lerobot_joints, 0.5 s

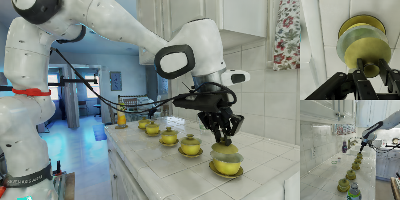R joints -22 11 -14 -116 21 139 -51, 543 -344 109, 30 1 -95, -3 100 0, 28. Camera 149 -623 280, 47 88 -9, 88 -47 -5
{"j1.pos": -21.7, "j2.pos": 11.0, "j3.pos": -13.9, "j4.pos": -116.5, "j5.pos": 21.0, "j6.pos": 139.3, "j7.pos": -51.1, "grip.pos": 32}

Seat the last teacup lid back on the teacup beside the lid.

{"j1.pos": -22.4, "j2.pos": 12.3, "j3.pos": -13.5, "j4.pos": -115.7, "j5.pos": 21.1, "j6.pos": 139.4, "j7.pos": -51.9, "grip.pos": 0}
